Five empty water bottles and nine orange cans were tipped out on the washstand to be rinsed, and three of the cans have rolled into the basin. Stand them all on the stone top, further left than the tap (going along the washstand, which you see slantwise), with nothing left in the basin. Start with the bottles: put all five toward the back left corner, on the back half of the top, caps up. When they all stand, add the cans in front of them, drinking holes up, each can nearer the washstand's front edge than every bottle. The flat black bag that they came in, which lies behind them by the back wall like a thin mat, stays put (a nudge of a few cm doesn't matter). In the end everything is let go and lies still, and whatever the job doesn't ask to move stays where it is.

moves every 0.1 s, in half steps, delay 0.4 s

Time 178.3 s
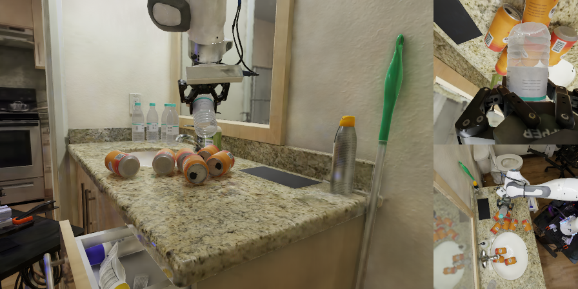C508 R491506455496581558403510480062e380413411

R407454760551502497490e469502552
R422470691537502498490e474500538
R399476691535504502490e468500542
R383474688535506506490e464498540
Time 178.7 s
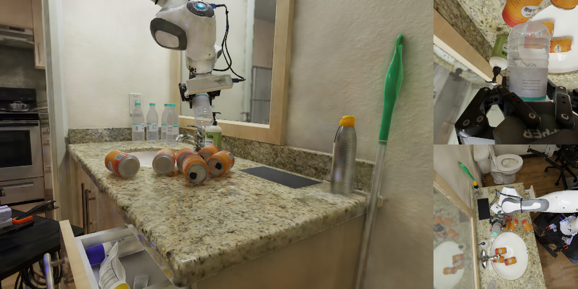C508 R486501493497568574404519479062e379414420

R355472703538508513490e457498546
R331482702534508517490e451498549
R320494685529510519490e448500545
R322504654523510521490e449498539
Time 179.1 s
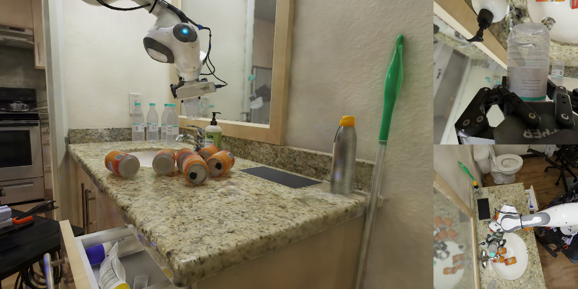C508 R472495529497551586404522484062e375415428

R334510620517510520490e453498530
R354512590512510520490e459496524
R378512564509510518490e465496516
R405512542506508514490e473494509
